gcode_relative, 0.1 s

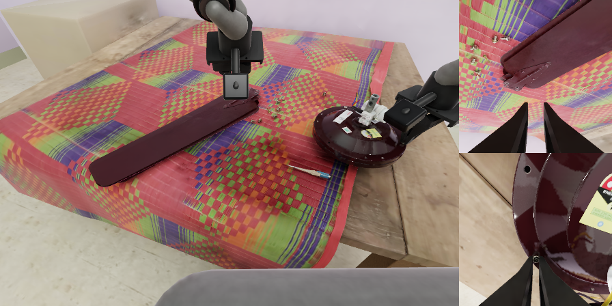R 417 -307 63, 0 0 -100, 88 47 0, 6. L 530 51 149, 45 0 -89, 0 100 0, 14. Base. Camera 66 59 384, 70 1 -71, 0 -100 -2

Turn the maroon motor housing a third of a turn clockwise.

T1 G91 G1 X-0.7 Y-0.1 Z-0.3 A0.0 B0.0 C0.0 S0.0
T2 G91 G1 X0.0 Y0.0 Z0.0 A0.0 B0.0 C0.0 S14.2
M100 (base) 0.0 0.0 -0.1
